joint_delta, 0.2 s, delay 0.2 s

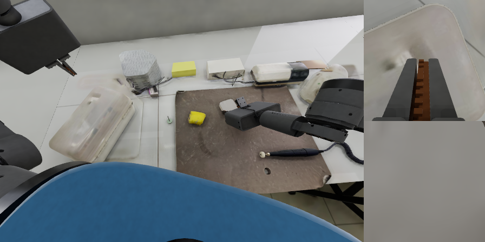R joints 6 60 -109 54 62 54, 433 -97 32, 53 37 -77, 56 -83 -1, 58. L joints -58 37 -109 -116 122 -117, 339 415 235, 13 23 -97, 86 -50 0, 0. Base. Head 15 66. Camera 146 17 486, 39 15 -91, 24 -97 -6

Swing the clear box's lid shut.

R520500500518502498495 L500500500501500500500 E500499
